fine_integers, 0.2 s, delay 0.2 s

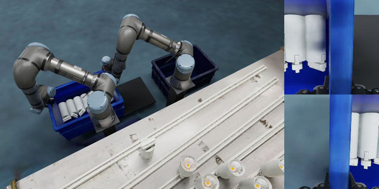R -473 -670 412, 1 1 -100, 2 100 1, 31. L -458 -94 405, 2 1 -100, 2 100 1, 31. Camera 570 -327 1803, -47 25 -85, 48 88 0
-47314,-67025,41211,332,31298,166,3118,-45770,-9434,40485,249,31262,176,3116

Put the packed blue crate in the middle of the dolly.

-47753,-49560,41728,335,31388,-6,26,-46145,8230,41143,263,31343,95,49
